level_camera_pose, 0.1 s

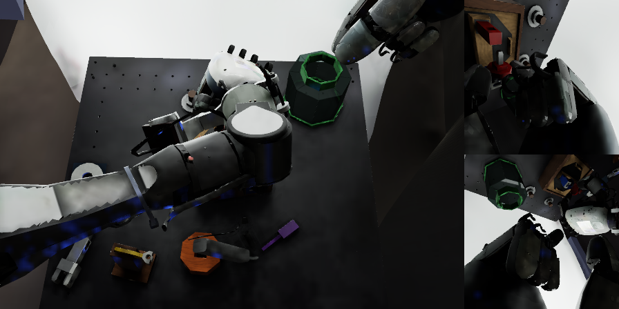R 133 443 373, -96 24 -10, -9 -67 -73, 37, tips 40 102 68, 42 40 73, 23 74 2, 36 73 -13, 47 71 -29. L -4 602 349, 12 99 0, -13 2 99, 25, tips 34 -96 76, 32 -43 79, 25 -73 17, 41 -70 5, 56 -67 -8. Camera 701, 0 89 46, 100 0 0
R533611343404524490491433427037t500500500i500500500m500500500r500500500l500500500 L499651337512599500487502599025t500500500i500500500m500500500r500500500l500500500

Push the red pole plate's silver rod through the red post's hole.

R533611343404524490491433427041t500499500i500501500 L499651337511599501487501599000
